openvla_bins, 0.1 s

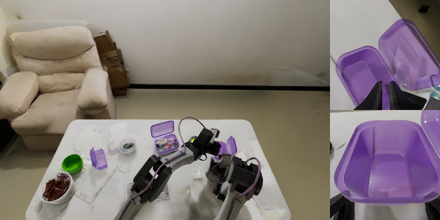R 312 285 965, 6 -43 90, 100 7 -4, 79. L 291 197 916, 77 8 63, 63 7 -77, 7. Camera 911, 0 -68 -73

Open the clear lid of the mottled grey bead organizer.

128 131 125 124 127 127 226 122 129 122 128 124 126 43
